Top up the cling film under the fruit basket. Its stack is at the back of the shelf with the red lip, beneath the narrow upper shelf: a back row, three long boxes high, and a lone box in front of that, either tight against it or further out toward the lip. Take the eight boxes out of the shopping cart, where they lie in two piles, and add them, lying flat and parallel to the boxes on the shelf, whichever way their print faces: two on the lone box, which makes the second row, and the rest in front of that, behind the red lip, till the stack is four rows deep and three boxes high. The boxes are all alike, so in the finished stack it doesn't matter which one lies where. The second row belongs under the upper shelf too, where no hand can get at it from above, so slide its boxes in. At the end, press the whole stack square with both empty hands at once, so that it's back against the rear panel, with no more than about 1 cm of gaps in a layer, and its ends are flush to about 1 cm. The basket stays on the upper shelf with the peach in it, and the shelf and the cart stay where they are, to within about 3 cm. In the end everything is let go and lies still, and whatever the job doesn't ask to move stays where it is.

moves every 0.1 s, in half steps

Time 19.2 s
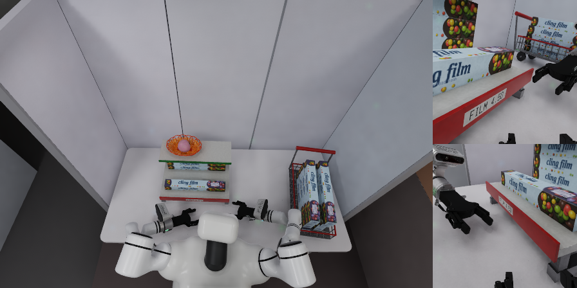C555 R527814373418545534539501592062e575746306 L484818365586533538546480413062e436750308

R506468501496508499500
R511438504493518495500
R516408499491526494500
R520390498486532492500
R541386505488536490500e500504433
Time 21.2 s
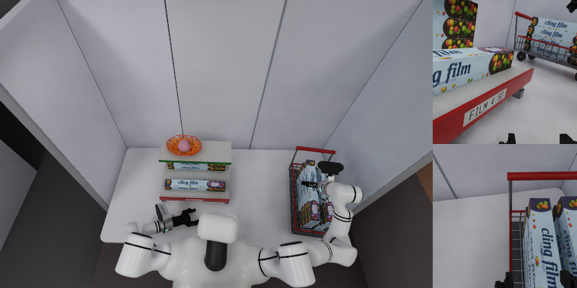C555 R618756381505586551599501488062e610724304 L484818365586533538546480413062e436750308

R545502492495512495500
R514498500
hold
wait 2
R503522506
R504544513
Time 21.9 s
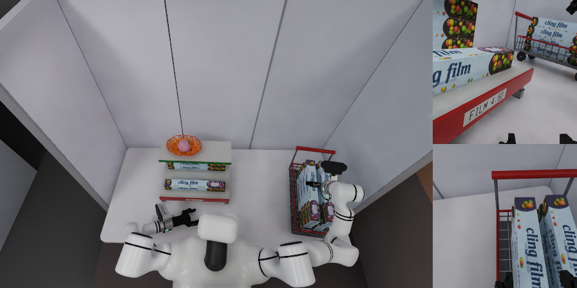C555 R623759382509586550599499485062e610724303 L484818365586533538546480413062e436750308

R501560508
R501560504
R500548500
R500534498
R500518500500500502467
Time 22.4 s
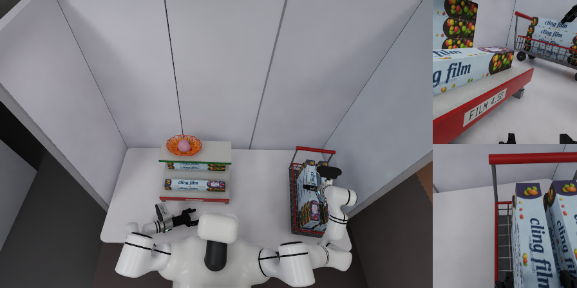C555 R623770383509586550599499485062e607730300 L484818365586533538546480413062e436750308

R500508498498500502467
R498502500500500500478
R498500500500500500491
R498500500500500500492
R500500500500500500493
R500500500500500500493
R498468500
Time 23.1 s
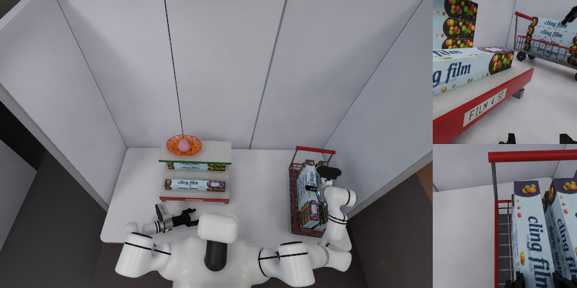C555 R623770382508586550599500485037e607729301 L484818365586533538546480413062e436750308

R496434499
R454424504502476500490
R409436504502454498490
R376464502500440500490
R368486501502436500490
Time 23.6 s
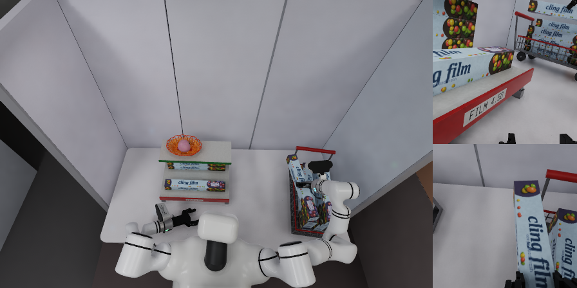C555 R603757382491587549598499519036e610723307 L484818365586533538546480413062e436750308

R361496496500436500490
R357498497500434502490
R356498499502436502490e490492536
R354500500502438502490e485490543
R356500501504440499504
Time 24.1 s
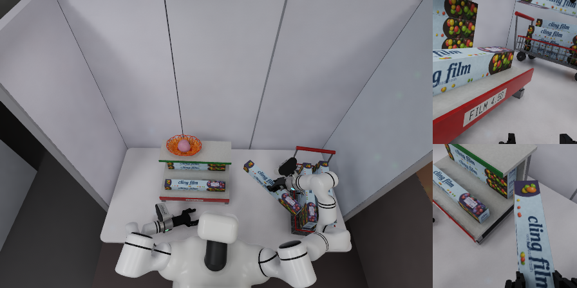C555 R567758381466587536571499570036e605723316 L484818365586533538546480413062e436750308

R354504504504446501490
R352510504504450501493
R352514504504454501493
R352518504506460499493
R353520506506466499490
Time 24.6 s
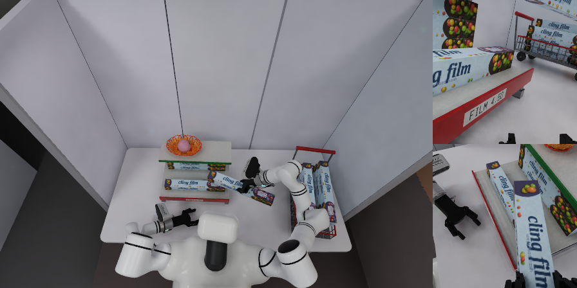C555 R530763381455587522537496593037e591724330 L484818365586533538546480413062e436750308

R351524506506468501490
R353526506508472501490
R352528504508474501490
R352528502508472501490
R356530501506474501490
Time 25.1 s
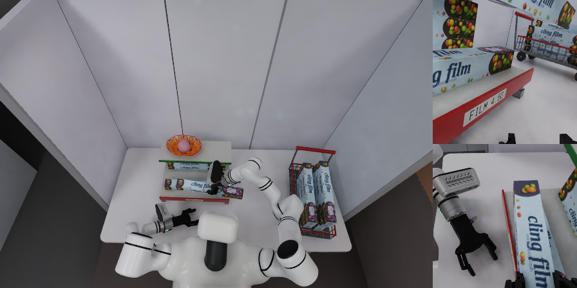C555 R494772383451586515513490599037e570724339 L484818365586533538546480413062e436750308

R358530501506474501490
R405542501506482501490
R449552497504492501490
R484536499e498500500
R493510497e505490507
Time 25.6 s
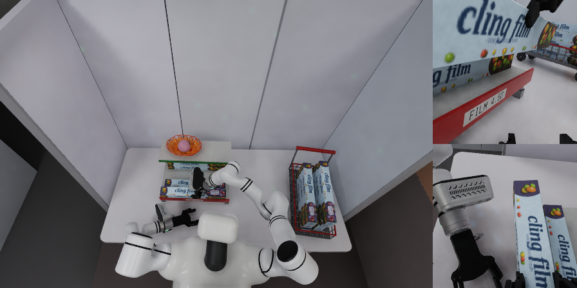C555 R477782382450586512503488599037e558724340 L484818365586533538546480413062e436750308

R499494506
R499494506
R498496502
R498496502
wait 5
R500506520
R501510540
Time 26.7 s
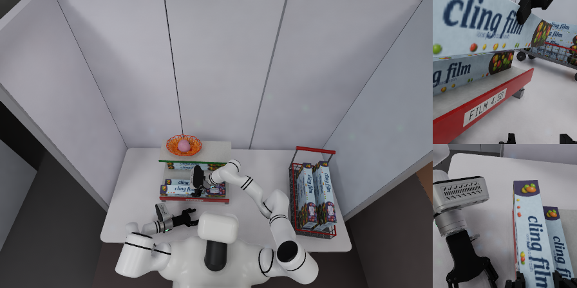C555 R477782385450585513503487599036e558722342 L484818365586533538546480413062e436750308

R503512552500502498504
R501512553498502500490
R499512553498502500493
R501512553500502500493e465454518
R498516535500502500493e472466511
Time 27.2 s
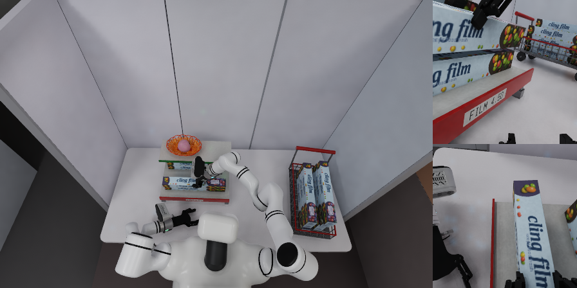C555 R478786399450586513503487599036e551714345 L484818365586533538546480413062e436750308

R500518522
R499514506500500500516
R495506497498500500516
R497502496498500500511
R499504496
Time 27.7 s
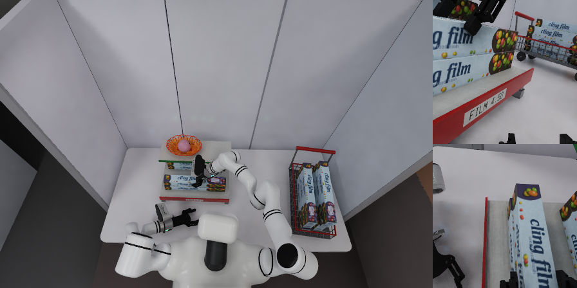C555 R478787401450585513504487599051e548711346 L484818365586533538546480413062e436750308

R499504496
R499504496
R501504496
R502502498
hold
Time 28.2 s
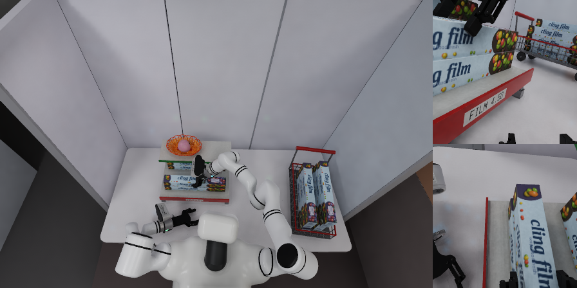C555 R478788401450586513504487599052e548711346 L484818365586533538546480413062e436750308

hold
hold
hold
R500468498
R500438500
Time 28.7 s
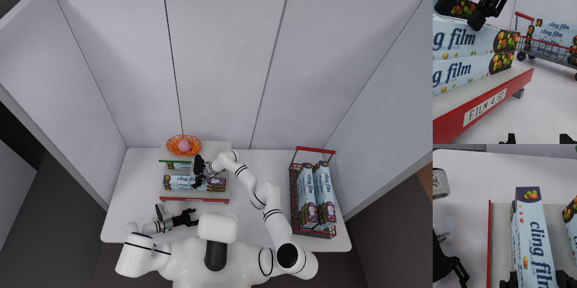C555 R477786399450586512504489599052e549711346 L484818365586533538546480413062e436750308

R519408507502502500500
R537392504502508500500
R585418499500518500500
R627454496498526500500
R650478496496532499500
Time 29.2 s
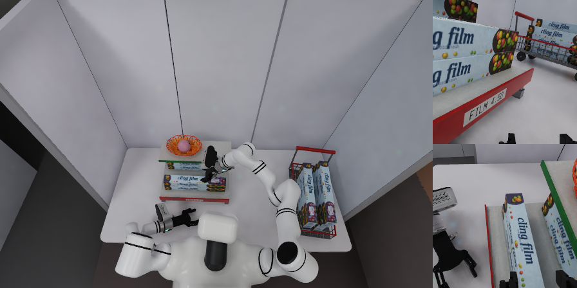C555 R494764397451585517518491598052e569710346 L484818365586533538546480413062e436750308

R647480492496532501500
R646482488496532501506
R646484488496534501506
R646484486496534501505
R646484484494534501500
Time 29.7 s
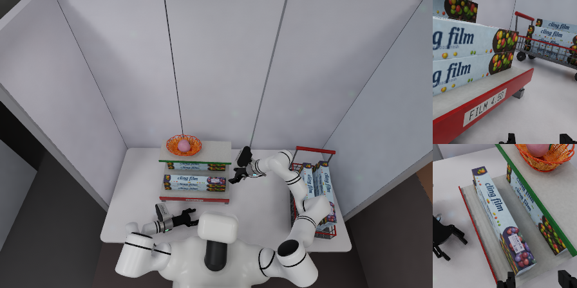C555 R530759393455585527546496589058e594715335 L484818365586533538546480413062e436750308

R646486484494534501500
R646488484496536499500
R646490484496540499500e555506433
R645492482498540500500e547506433
R643498483498542498500
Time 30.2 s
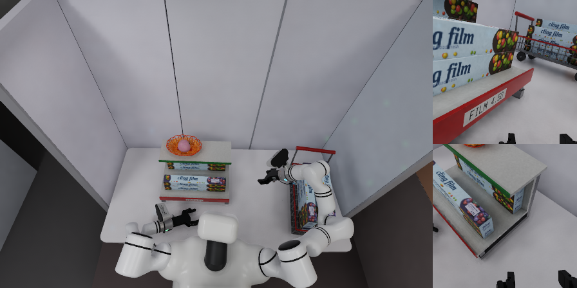C555 R562755390464586537570499572058e608715320 L484818365586533538546480413062e436750308

R645498482498544498500
R644498485498544498500
R645500482498548500500
R644500485500548498500
R646502484500548498500
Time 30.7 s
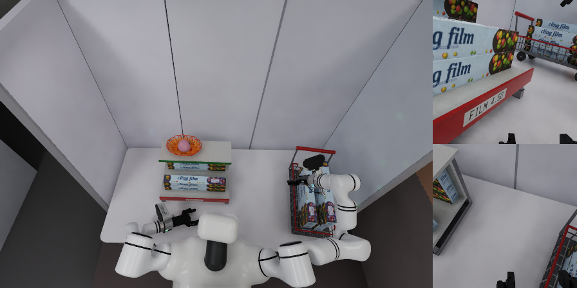C555 R597755386481586547593500538058e616714305 L484818365586533538546480413062e436750308

R644500485500550498500
R646500484500550498500
R640500485500546498500
R640500485500546498500e505490493
R598512491500532498500e499504496
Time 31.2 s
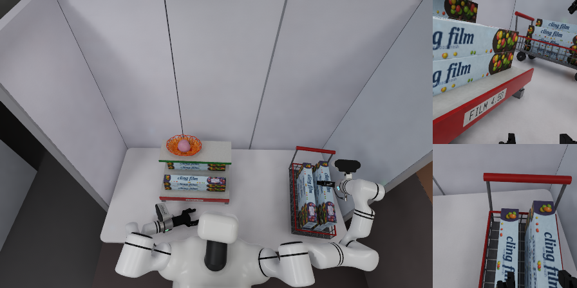C555 R636756382504587550600500493058e619711298 L484818365586533538546480413062e436750308

R554528495500518498500
R520520498502508500500
R509508496
hold
hold
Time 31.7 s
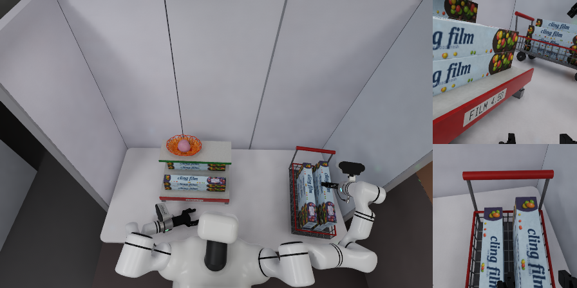C555 R640759381507586550599499487058e618713297 L484818365586533538546480413062e436750308

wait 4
R504518499
R508538499
R503552495
R502552498
R500540498
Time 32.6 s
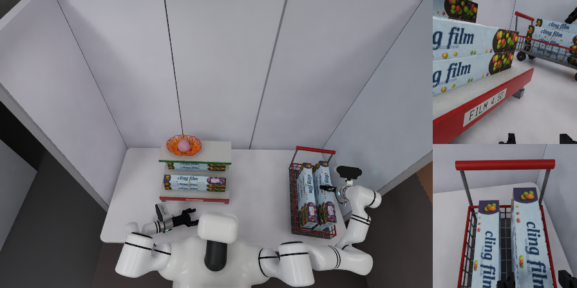C555 R641767381507586551599499487058e616717296 L484818365586533538546480413062e436750308

R498528498
R498516500498500500471
R500508498498500500471
R500502500500500500481
R498500500500500500491
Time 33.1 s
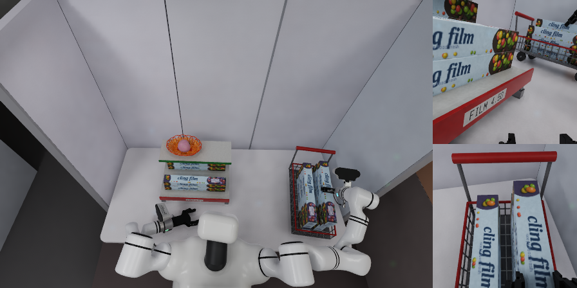C555 R641771381507586550599499487037e616719295 L484818365586533538546480413062e436750308

R498500500500500500492
R500500500500500500493
R500500500500500500493
R498468500
R496434501
R453422508502478500490
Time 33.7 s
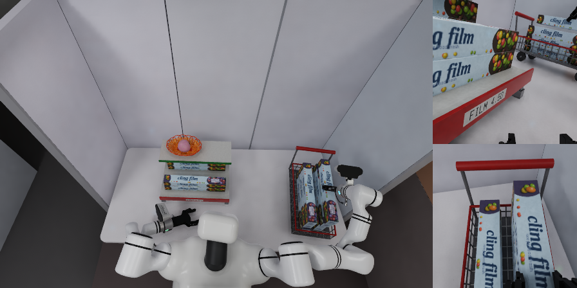C555 R641765380507587549599500486037e617716296 L484818365586533538546480413062e436750308

R408434508502458500490
R372466509500448500490
R363486508502442500490
R353498508500440502490
R353498508500442502490
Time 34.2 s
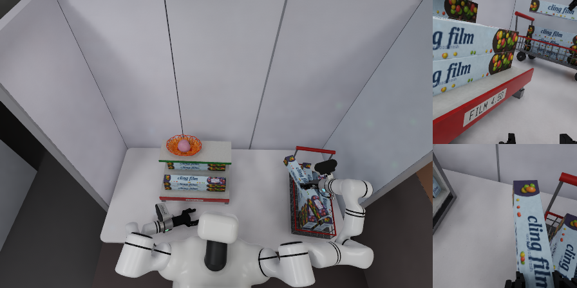C555 R610757382484587547595499532037e617714300 L484818365586533538546480413062e436750308

R349496508502440502490
R351498508500442502490
R353498506500444500490e467512567
R351498506502446500490
R349502507502452502490
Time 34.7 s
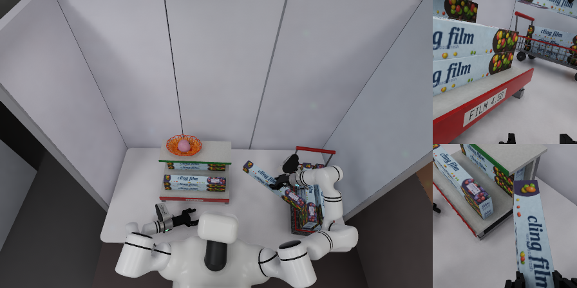C555 R573758383463587533566499575037e610717315 L484818365586533538546480413062e436750308

R351502506502456502490
R352504504504460501490
R350504504506462501490
R350506502504468501490
R350508502504472501490
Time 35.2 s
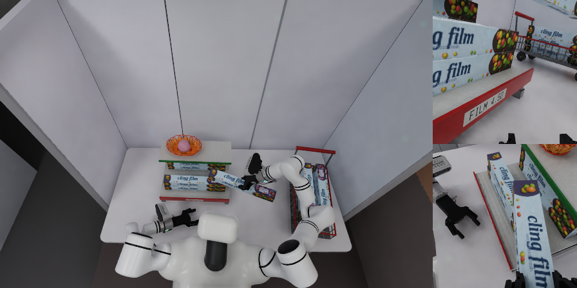C555 R532761384454586520535497594036e594719332 L484818365586533538546480413062e436750308

R350510502506474499490
R350510500506474499490
R347510499504474501490
R349512498504476501490
R351512498506476501490
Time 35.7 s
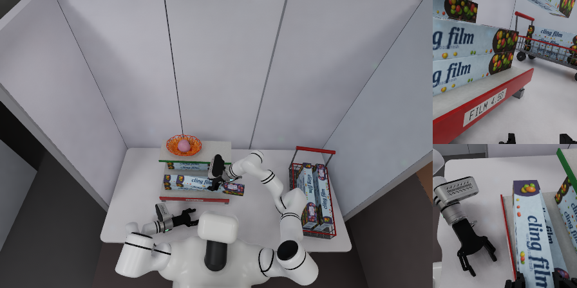C555 R495765384451586513514493599036e572718343 L484818365586533538546480413062e436750308

R353512496506476501490
R402530495502484500490
R448548495500492500504
R484536499
R491510497500500502490
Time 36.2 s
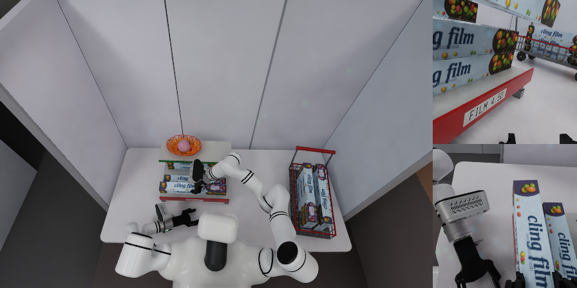C555 R478772384450586510504491600036e558717344 L484818365586533538546480413062e436750308

hold
hold
hold
hold
R501502526500500500504
R501508553
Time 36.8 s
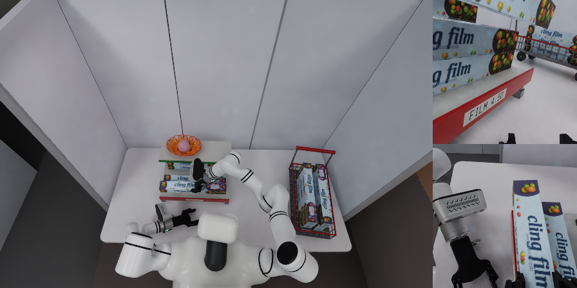C555 R478774387450586509503491600036e556715345 L484818365586533538546480413062e436750308

R500504569500500500490
R500504571
R498508555500502502504
R496514537500502502490
R495510515500500500515
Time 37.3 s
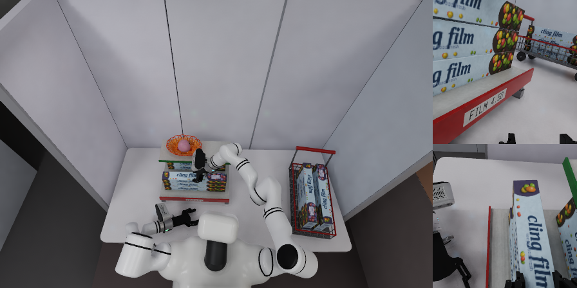C555 R479777401450586510503491600038e548706348 L484818365586533538546480413062e436750308

R494502503500502500515
R495498497500500500511
hold
hold
hold
hold
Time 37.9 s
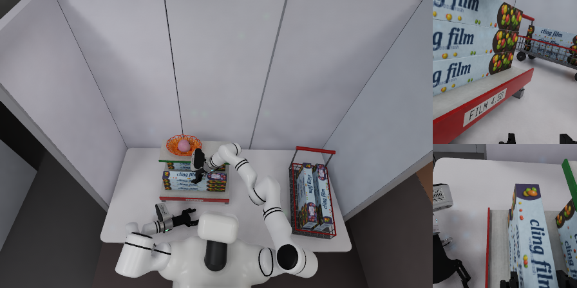C555 R478777401450586510504491599050e548706348 L484818365586533538546480413062e436750308

R502470500
R502438500
R548434498500512502500
R596448491498526502500
R644486489496534499500
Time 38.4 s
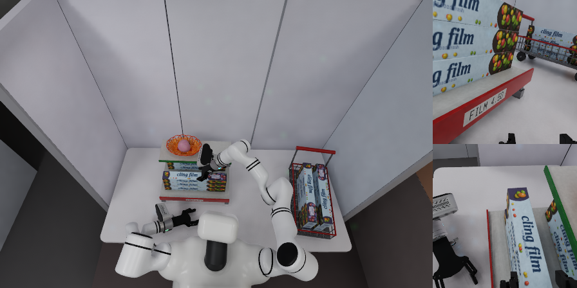C555 R486765398450586513513493599051e559708348 L484818365586533538546480413062e436750308

R648500486498534500500
R651506483496536501506
R649504484496538501506
R647504484496538501506
R647504482496538501500
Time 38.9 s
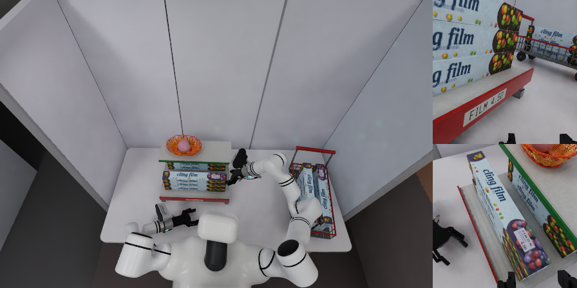C555 R526765393456585527547497588057e588720335 L484818365586533538546480413062e436750308

R647502482496540501500
R647504482496542499500
R647504482496544499500
R645504482498546500500e544516429
R646504484498548500500e534516431
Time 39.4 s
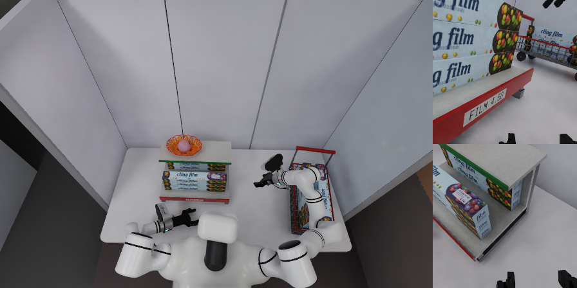C555 R562765390468586540578499563058e603724317 L484818365586533538546480413062e436750308

R643506483498550498500
R644502485500552498500
R646502486500552498500
R646502488500554498500
R644502489500554500500
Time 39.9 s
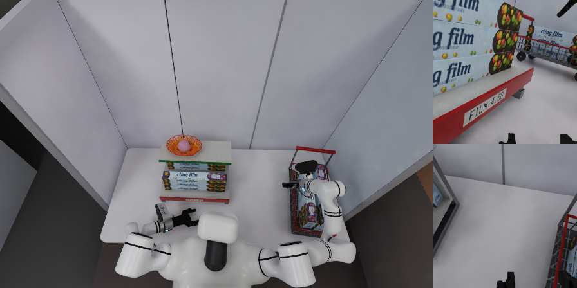C555 R599765387490586550598500520058e609725304 L484818365586533538546480413062e436750308

R640500487500552500500
R640500487500552498500
R598514491500536498500
R556528494500520498500e489516494
R520522498500508500500e488516500
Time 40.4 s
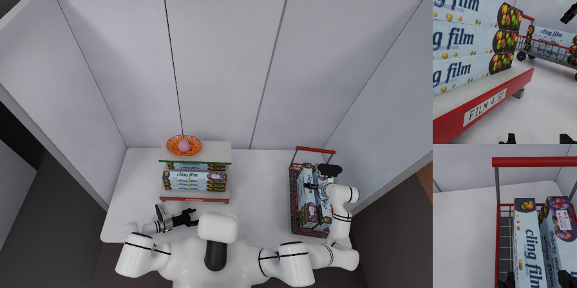C555 R623769384507586550599499488058e610725300 L484818365586533538546480413062e436750308

R504508499
hold
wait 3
R500518502
R500536502
R499550496
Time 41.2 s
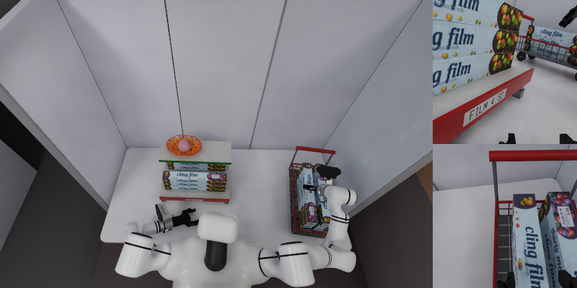C555 R624774385507586550599499487058e608728298 L484818365586533538546480413062e436750308

R499550496
R500540498
R500528498
R500514500500502500471
R500508498498502500471
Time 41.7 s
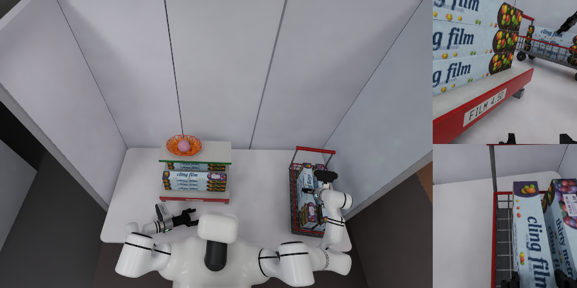C555 R624781384507586550599499487043e606731297 L484818365586533538546480413062e436750308

R500502500500500500481
R498500500500500500491
R498500500500500500492
R500500500500500500493
R500500500500500500493
R500470500
R500438500
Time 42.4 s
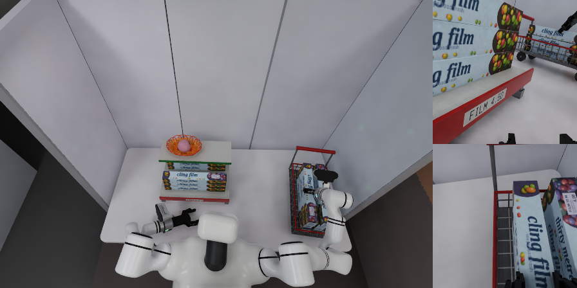C555 R623778384507587549599500486037e607730297 L484818365586533538546480413062e436750308

R476406504502486500490
R448398503502474498490
R407434500502454498490
R378472497502440498490
R363494494498438502504
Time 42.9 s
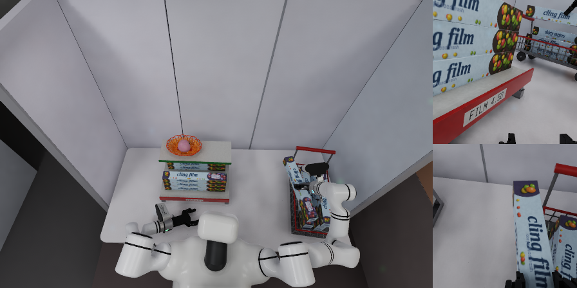C555 R602763383490587549597499523036e610724302 L484818365586533538546480413062e436750308

R361496496500438502500
R359496497502438502490e477510541
R357496497502438502490e472508550
R355496497504440499490
R355494497506444499504
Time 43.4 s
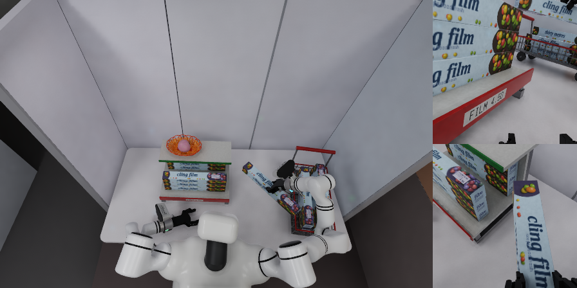C555 R570763382468586538574498567036e606725312 L484818365586533538546480413062e436750308

R356494499508450499500
R356494501512452498490
R357494505515456495490
R357494505517462495490
R355492507522466496504
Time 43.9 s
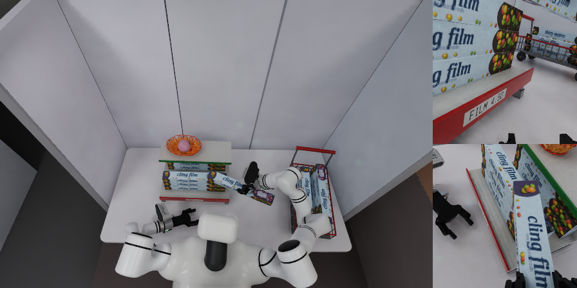C555 R530763381457585531537485592036e592727326 L484818365586533538546480413062e436750308

R355492507524470496500
R355494507526472495490
R353492508526472495490
R353492508526474495490e410500532
R353494508526474495490
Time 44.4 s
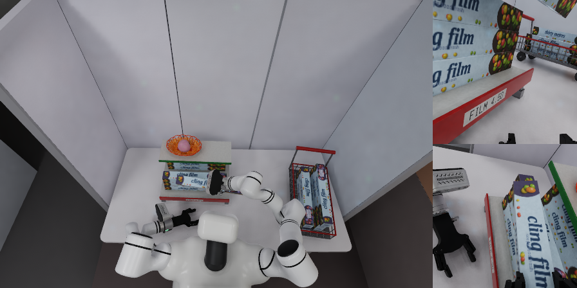C555 R494763384454580538513464592036e573729335 L484818365586533538546480413062e436750308

R376530502522478496490
R401564501518482497490
R447596501508492499490e496524478
R480608502e520524474
R503594508
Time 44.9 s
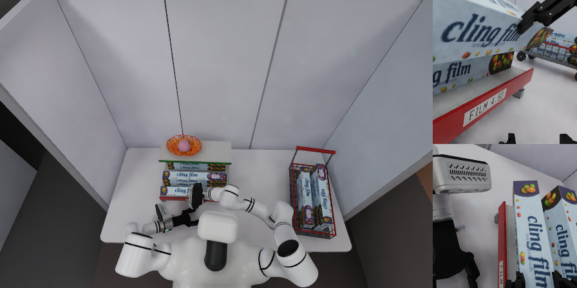C555 R477782383451577540502455589036e566733333 L484818365586533538546480413062e436750308

R503572508
R496536501
R498510500e509494505
R496496503e508490509
R501496504
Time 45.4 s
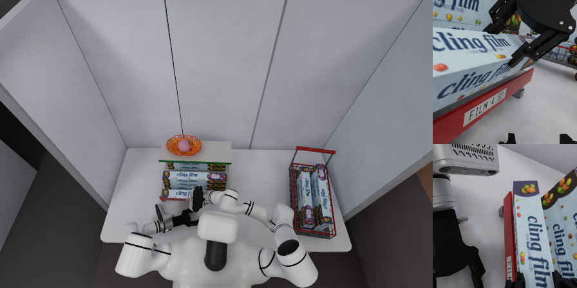C555 R478792383451577541503455589036e567735330 L484818365586533538546480413062e436750308

R501496504
R501496504
hold
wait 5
R498512511
R498524523
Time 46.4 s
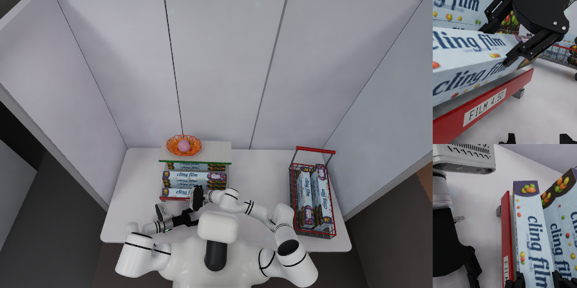C555 R478793386451577541503454589036e567734331 L484818365586533538546480413062e436750308

R501528526
R498524525e502480522
R500514536e501468530
R507504552
R506500556
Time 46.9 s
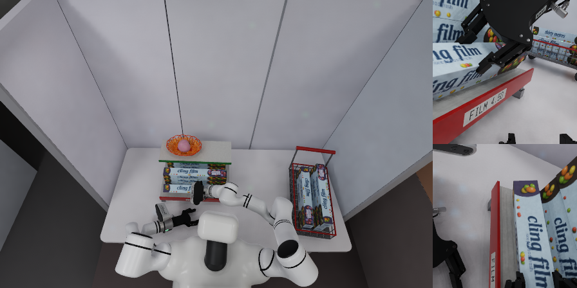C555 R478797394451577541503455589037e565729336 L484818365586533538546480413062e436750308

R503500552
R503498552
R505498552e486466525
R503498550e484466525
R505496552
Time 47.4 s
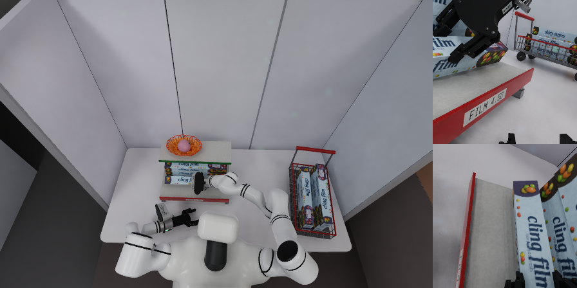C555 R478797406451577541503455589037e561723341 L484818365586533538546480413062e436750308

R502498512484502501490
R499502470464502502490
R496508456458500503490
R495512458460500503490
R492508469476500500518
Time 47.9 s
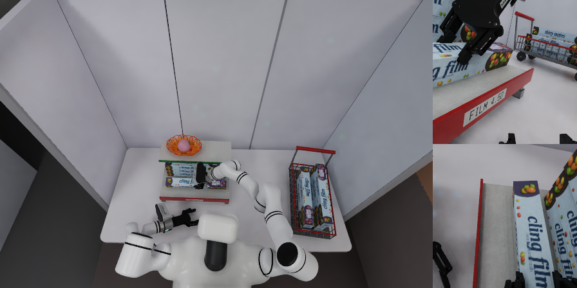C555 R479798402450585519504480598039e551715345 L484818365586533538546480413062e436750308

R489502484492500499518
R497502492500500500513
R501506494
R506506497
R506506499
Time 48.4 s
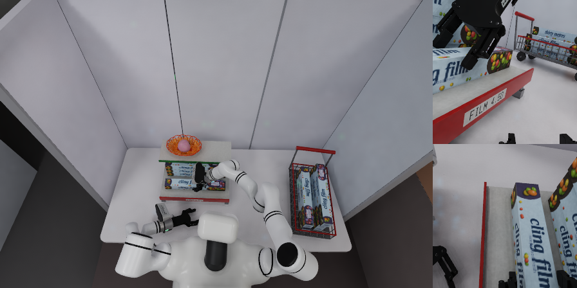C555 R478798401450585518504481598054e550715345 L484818365586533538546480413062e436750308

hold
hold
hold
hold
hold
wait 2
